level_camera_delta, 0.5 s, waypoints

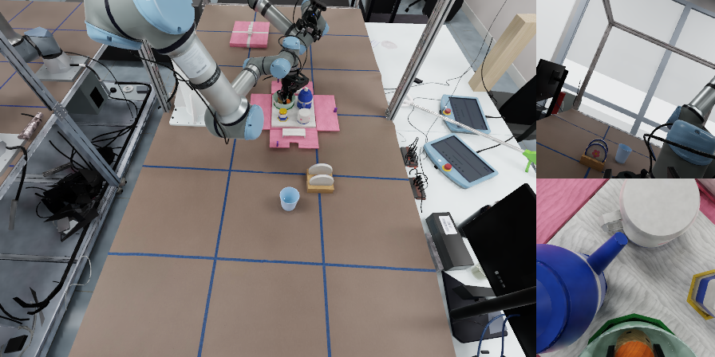R 102 953 1144, 0 100 0, -72 0 -69, 39. L 199 684 1274, -5 0 -100, -90 -42 5, 54. Camera 1004, 0 83 56, 100 0 0

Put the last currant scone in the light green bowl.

R500501499499500499509 L500500500500500500499
